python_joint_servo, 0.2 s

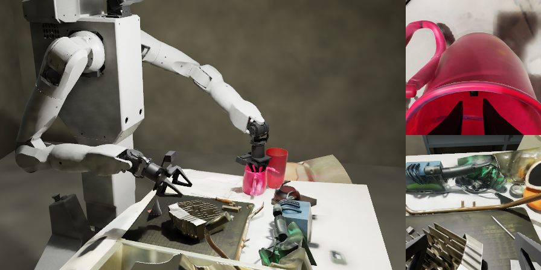R joints 30 -4 -2 126 -5 -27 -1, 447 -247 199, 93 0 -36, 0 -100 1, 89. L joints 53 43 -78 -80 -25 3 71, 602 210 76, 1 0 -100, -81 59 -1, 20. Camera 997 -1600 931, -31 88 -34, 94 34 0
right.servo_j([0.532, -0.078, -0.036, 2.202, -0.079, -0.471, -0.009])
right.gripper.move(0.089)
left.servo_j([0.917, 0.748, -1.356, -1.399, -0.435, 0.046, 1.244])
left.gripper.move(0.020)

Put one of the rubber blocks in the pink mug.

right.servo_j([0.528, -0.077, -0.034, 2.204, -0.078, -0.477, -0.011])
left.servo_j([0.915, 0.749, -1.356, -1.398, -0.432, 0.045, 1.245])
